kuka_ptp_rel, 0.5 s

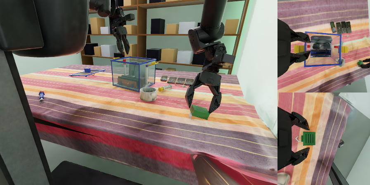R joints 81 -128 -24 -71 83 -56 -31, 217 -493 24, -45 15 -88, -15 96 24, 80. L joints 87 170 79 -57 28 28 -69, 555 -25 203, -8 -27 -96, -96 29 0, 35. Camera -361 -415 321, 88 28 -38, 31 -95 0

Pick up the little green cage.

R: PTP_REL {A1 0.15, A2 0.06, A3 -0.02, A4 0.27, A5 -0.07, A6 0.05, A7 -0.26}
R: GRIP(57.5)
L: GRIP(36.0)
